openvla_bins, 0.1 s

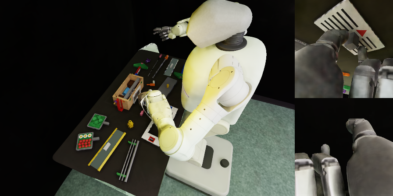R 58 -528 1233, -100 7 1, -1 -3 -100, 48, tips -36 -68 203, -33 -124 202, -15 -76 100, 4 -80 92, 22 -87 79. L 6 31 1080, 7 53 85, -73 -55 40, 28, tips -34 86 195, -32 121 194, -12 79 98, 5 80 91, 24 86 80. Camera 863, 0 -65 -76

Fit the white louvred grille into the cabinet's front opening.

128 128 128 128 128 128 128 128 128 128 128 128 128 128 128 128 128 128 128 128 128 128 128 129 129 128 128 128 80 128 128 128 128 128 128 128 128 128 128 128 128 128 128 128
